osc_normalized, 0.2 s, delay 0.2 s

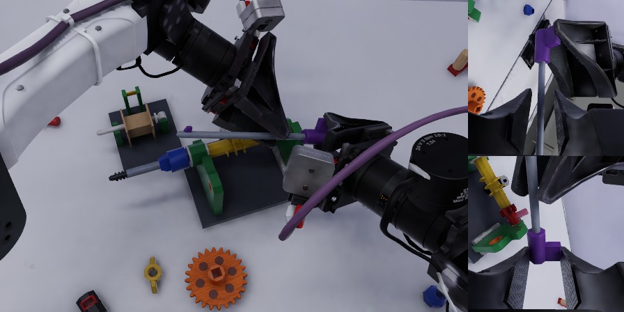R 303 -131 203, 72 60 -34, 55 -20 81, 33. L 297 -66 222, -30 -84 -44, -16 -41 90, 25. Camera 3 12 706, 47 -5 -88, -1 -100 5

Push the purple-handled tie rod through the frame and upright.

[0.000, 0.000, 0.000, 0.000, 0.000, 0.000, 1.00, -0.013, -0.027, -0.012, 0.000, 0.000, 0.000, 0.44]
